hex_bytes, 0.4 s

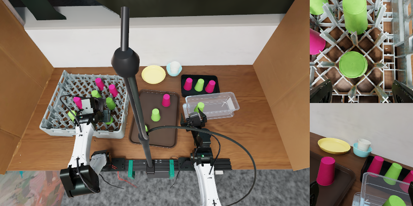R 181 816 420, -19 5 98, 95 -26 20, 90. L -303 850 433, 4 83 55, 100 -2 -4, 61. Camera 1010, -1 86 51, 100 2 0

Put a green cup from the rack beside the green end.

80080080080080080000073C7F594B7B86427DE566
